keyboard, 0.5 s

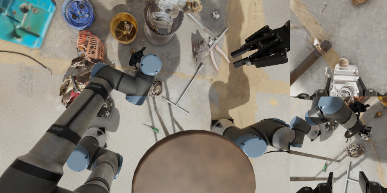R 301 387 75, -63 68 -37, 22 61 76, 44. L 32 737 61, 0 100 0, 66 0 75, 43. Camera 761, 3 99 -12, 100 -3 0

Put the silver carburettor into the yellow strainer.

R> x1 L> a26 r66 w40 q12 x40
